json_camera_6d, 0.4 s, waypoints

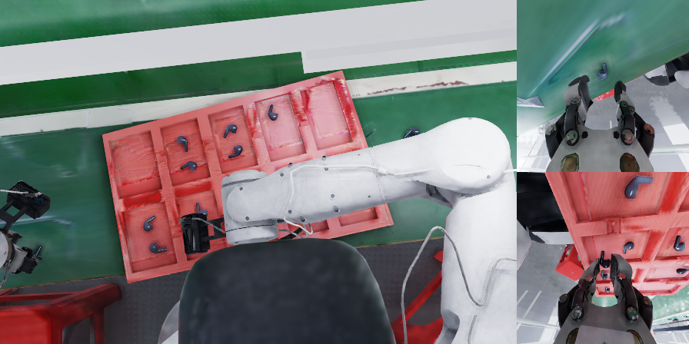R -10 93 1159, 0 17 99, -15 -97 17, 19. L -439 155 1163, 0 16 99, 87 49 -8, 41. Camera 1221, 0 -17 -99
{"right": {"position": [-0.010, 0.093, 1.159], "rotation": [-0.989, 0.148, -0.025, -0.150, -0.975, 0.166], "gripper": 0.019}, "left": {"position": [-0.439, 0.155, 1.163], "rotation": [0.495, -0.858, 0.138, 0.869, 0.489, -0.079], "gripper": 0.041}}

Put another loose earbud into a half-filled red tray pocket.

{"right": {"position": [-0.011, 0.094, 1.171], "rotation": [-0.989, 0.148, -0.025, -0.150, -0.975, 0.164], "gripper": 0.012}, "left": {"position": [-0.439, 0.158, 1.176], "rotation": [0.494, -0.858, 0.139, 0.869, 0.487, -0.081], "gripper": 0.042}}
